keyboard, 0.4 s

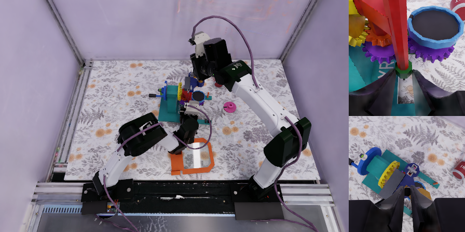R 76 662 604, -40 55 74, 87 -3 49, 11. L 58 896 574, 9 8 99, 99 4 -9, 22. Camera 965, -1 86 51, 100 1 0

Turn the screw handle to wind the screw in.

R> d1 r1 x11 L> x22
